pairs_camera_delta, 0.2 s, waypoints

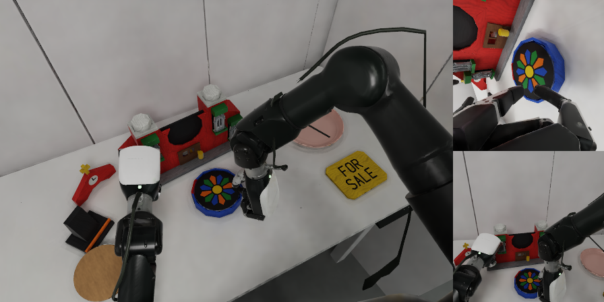R 28 94 809, -64 12 76, 66 59 47, 12, tips -6 133 174, -5 167 175, -9 118 108, -35 125 113, -59 129 105. L -171 53 776, -7 19 98, 4 -98 19, 43, tips 9 117 182, 9 183 180, 12 122 112, 39 125 116, 64 129 106. Camera 789, 0 -60 -80

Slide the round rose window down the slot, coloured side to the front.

R: position x=-5 y=+8 z=+12 rotation rx=-0.5 ry=+0.2 rz=-0.6 grip=+6 thumb thumb_x=+0 thumb_y=+1 thumb_z=+0 index index_x=+0 index_y=+0 index_z=+0 | L: position x=+30 y=-5 z=+18 rotation rx=-0.4 ry=+2.6 rz=+1.6 grip=+5 thumb thumb_x=+0 thumb_y=+1 thumb_z=+0 index index_x=+0 index_y=-1 index_z=+0
